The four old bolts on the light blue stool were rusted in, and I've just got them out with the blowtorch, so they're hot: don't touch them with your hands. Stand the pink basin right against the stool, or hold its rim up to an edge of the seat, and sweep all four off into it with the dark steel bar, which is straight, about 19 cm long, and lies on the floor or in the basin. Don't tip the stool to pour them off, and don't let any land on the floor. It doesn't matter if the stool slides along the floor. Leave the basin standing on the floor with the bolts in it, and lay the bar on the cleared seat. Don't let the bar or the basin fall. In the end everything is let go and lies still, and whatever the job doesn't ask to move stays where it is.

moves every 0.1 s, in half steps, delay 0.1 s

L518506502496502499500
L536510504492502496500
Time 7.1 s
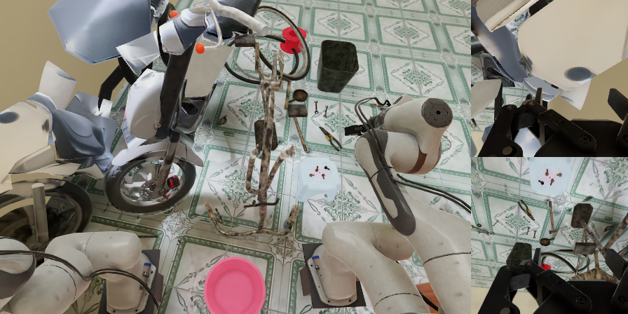C558 R609685392499587550400502494088e599644241 L313653379498588547400499497088e391623261

L565518509485504495500
L586522510480504492500
L590522508480504492500
L592526508478502491500
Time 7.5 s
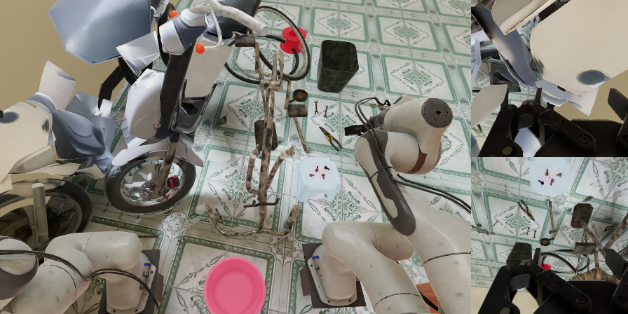C558 R609685392499587550400502494088e599644241 L321656381502591542400502500088e392623261

L591528504478502491500
L592530503478502491500
L595530504480502490500
L597532504480502490500
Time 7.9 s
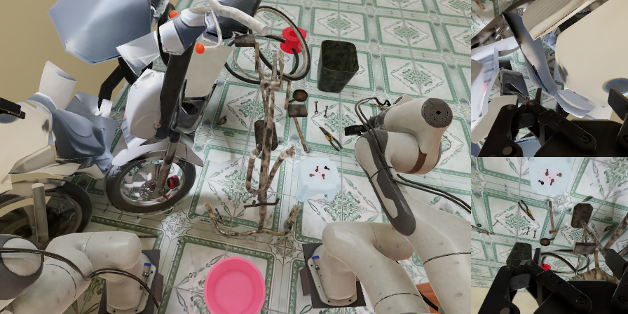C558 R609685392499587550400502494088e599644241 L335660383506595531400506502088e393622263

L597532504480502490500
L599532505481502488500
L602534506483502487500
L602534506483502487500
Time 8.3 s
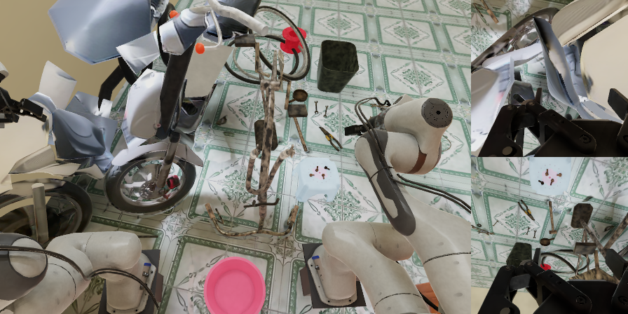C558 R609685392499587550400502494088e599644241 L348666384510597522401510503088e394622264

L604536505483502487500
L603538504483502489500
L601538502483502489500
L600540500485502488494
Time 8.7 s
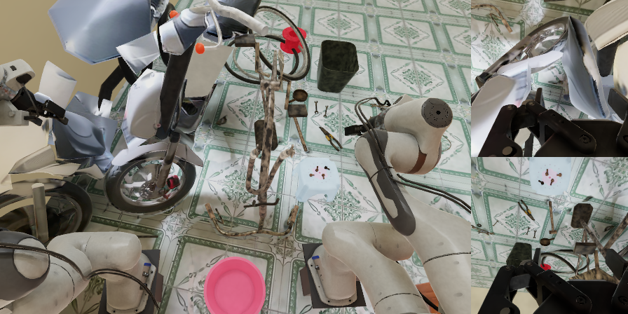C558 R609685392499587550400502494088e599644241 L362672385515598514401515504088e395621265

L600542500485502488494
L597542499485500488500
L599544497485500488495
L597546497488500490495
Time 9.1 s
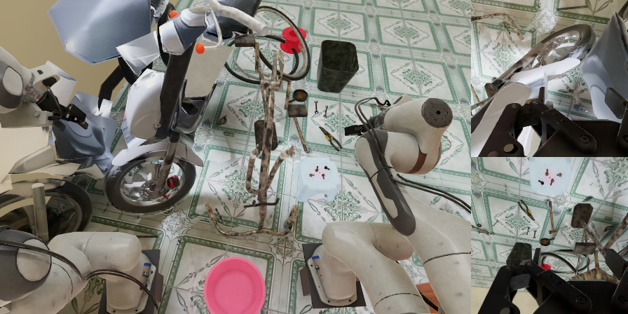C558 R609685392499587550400502494088e599644241 L373678385519598508402519504081e395621266

L595546498488500490500
L595550498490500491495
L594552501492500490495
L591554504495500491500
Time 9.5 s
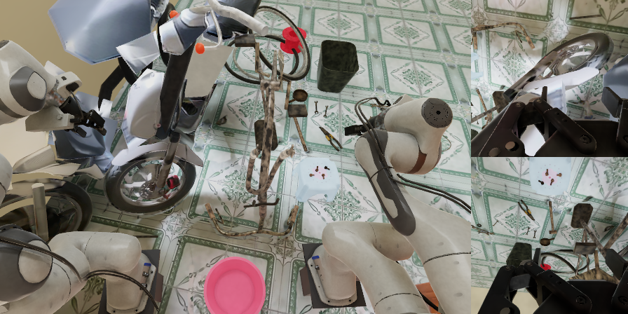C558 R609685392499587550400502494088e599644241 L387686384524597500403524504071e395620267

L589558504497498491495
L587560505497498491495
L586560503497498492500
L584562502497498492494
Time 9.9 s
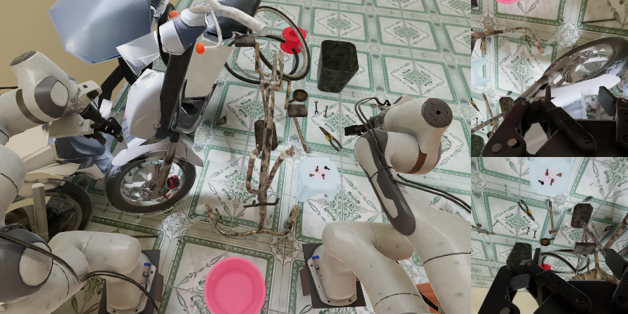C558 R609685392499587550400502494088e599644241 L398694384528596496404528504066e395620268

L584564502499498492494
L583564500499498492500
L580568499502496493496
L580570499502496493500
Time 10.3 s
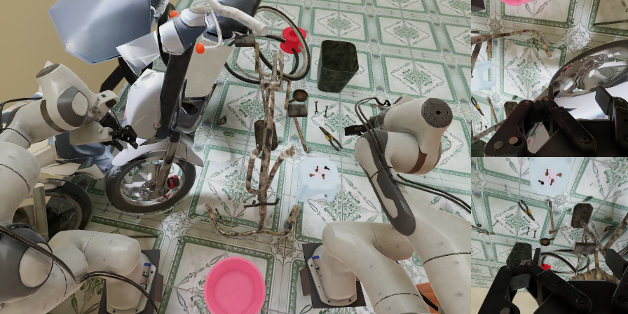C558 R609685392499587550400502494088e599644241 L410705383531595494405531504060e395620270

L578570498502496493500
L575572497502496493495
L573574497502496495495
L571574498502496495500
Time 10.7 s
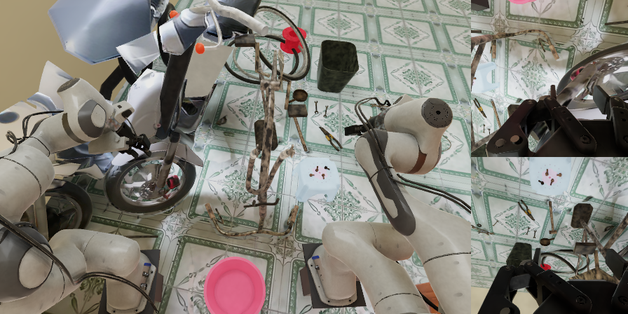C558 R609685392499587550400502494088e599644241 L419716382534594494406534504051e395619271

L571576496502496495495
L569578497502496495495
L567578497502496495500
L565580498501496497495
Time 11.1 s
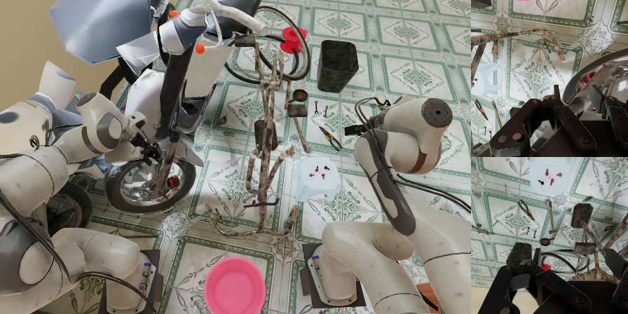C558 R609685392499587550400502494088e599644241 L427726381536593494407536503046e395618275

L563582499501496497495
L561582497
L559584498504496499500
L556588497
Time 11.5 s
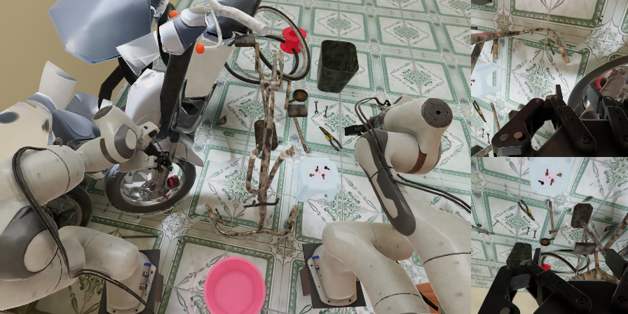C558 R609685392499587550400502494088e599644241 L436739380537593494407537500041e396617283

L552588498504496499500
L547590496503496501500
L544594497501494504500
L541594496501494504500
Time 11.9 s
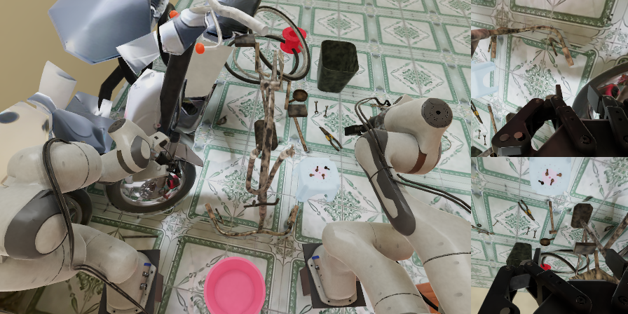C558 R609685392499587550400502494088e599644241 L443752378537593496407537497041e400616293

L534598494503492508500
L529600492503490509500
L523600492502488512500
L514600486501484515500
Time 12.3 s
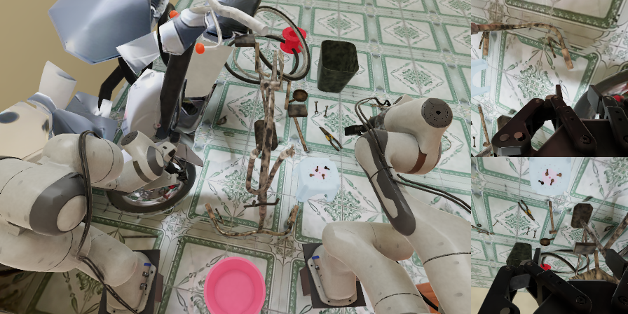C558 R609685392499587550400502494088e599644241 L447766376535594497407535491041e407617305

L507600485502480518500
L503598484502478518500
L496596482502474523500
L488594479501470525500
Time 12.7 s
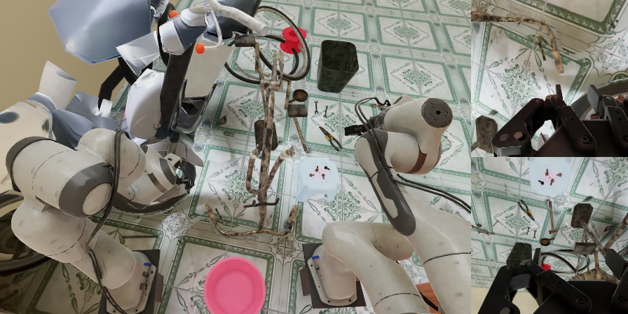C558 R609685392499587550400502494088e599644241 L446780372527596500406527479041e416621316

L479590476497466529500
L471586472497462529500
L464582470495458527500
L462574471494458525500
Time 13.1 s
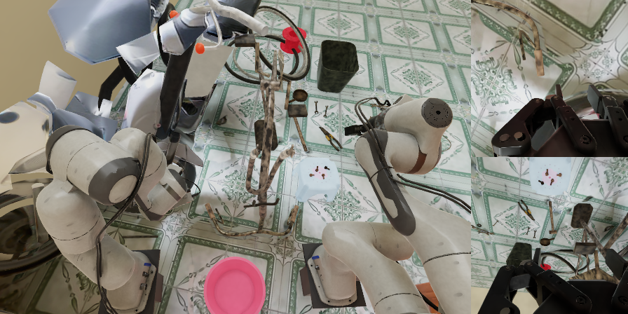C558 R609685392499587550400502494088e599644241 L441792366515599502410514460041e425627326

L472556480497470520500
L474546486498474518500
L480536490499476515500
L480530492500478513500
